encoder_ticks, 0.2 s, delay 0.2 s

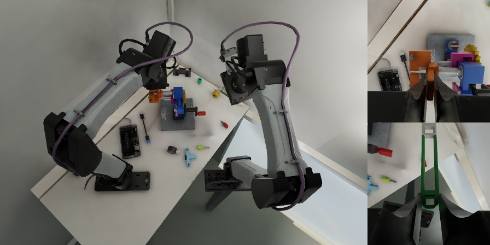R joints 6 61 76 -74 0 -15, 211 -192 241, 51 5 -86, 33 -93 14, 24. L joints -32 80 77 -56 -19 -29, 292 67 207, 60 1 -80, 3 -100 1, 8. Camera -192 -8 837, 47 -2 -88, -2 -100 1
2119,2746,2910,1210,2048,1874,24,1683,2957,2926,1415,1834,1723,8

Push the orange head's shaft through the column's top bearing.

2119,2746,2910,1210,2048,1874,11,1662,2980,2955,1394,1820,1703,0
